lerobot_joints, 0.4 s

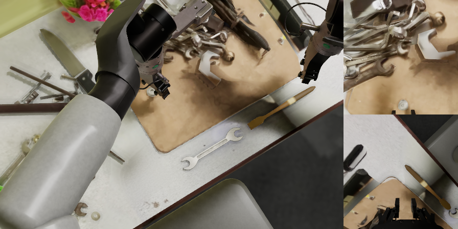R joints 123 77 -139 -113 -125 -68 -33, 320 -357 90, 0 0 -100, -71 70 0, 22. L joints -89 -9 113 -49 -60 66 -42, 465 -64 51, 0 0 -100, -95 -30 0, 29. Camera 188 49 941, 21 -13 -97, -51 -86 0
{"right_j1.pos": 123.1, "right_j2.pos": 77.5, "right_j3.pos": -139.5, "right_j4.pos": -112.7, "right_j5.pos": -124.7, "right_j6.pos": -68.2, "right_j7.pos": -33.1, "right_grip.pos": 31, "left_j1.pos": -88.9, "left_j2.pos": -9.4, "left_j3.pos": 112.6, "left_j4.pos": -49.1, "left_j5.pos": -59.6, "left_j6.pos": 66.2, "left_j7.pos": -41.8, "left_grip.pos": 41}

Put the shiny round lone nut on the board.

{"right_j1.pos": 123.1, "right_j2.pos": 77.5, "right_j3.pos": -139.5, "right_j4.pos": -112.7, "right_j5.pos": -124.7, "right_j6.pos": -68.2, "right_j7.pos": -33.1, "right_grip.pos": 31, "left_j1.pos": -90.9, "left_j2.pos": 0.9, "left_j3.pos": 112.3, "left_j4.pos": -63.4, "left_j5.pos": -59.7, "left_j6.pos": 65.2, "left_j7.pos": -38.4, "left_grip.pos": 42}
